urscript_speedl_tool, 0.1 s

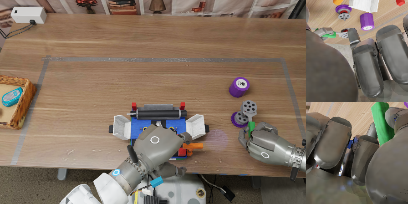R 307 658 223, 11 49 87, 99 3 -14, 13, tips -57 -152 227, -57 -174 229, -30 -138 134, -6 -138 134, 8 -149 123. L 73 580 126, 35 93 6, 20 -14 97, 57, tips -72 132 223, -72 202 224, -35 150 122, -17 156 123, 5 158 114. Camera 778, -1 90 44, 100 1 0

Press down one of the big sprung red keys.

speedl(in_tool([-0.033, 0.009, 0.016, 0.00, 0.00, 0.00]), a=5) # right
rq_move(255) # right
set_thumb([0.000, 0.000, 0.000]) # right
set_index([0.000, 0.000, 0.000]) # right
set_middle([0.000, 0.000, 0.000]) # right
set_ring([0.000, 0.000, 0.000]) # right
set_little([0.000, 0.000, 0.000]) # right
speedl(in_tool([0.000, 0.000, 0.000, 0.00, 0.00, 0.00]), a=5) # left
rq_move(91) # left
set_thumb([0.000, 0.000, 0.000]) # left
set_index([0.000, 0.000, 0.000]) # left
set_middle([0.000, 0.000, 0.000]) # left
set_ring([0.000, 0.000, 0.000]) # left
set_little([0.000, 0.000, 0.000]) # left
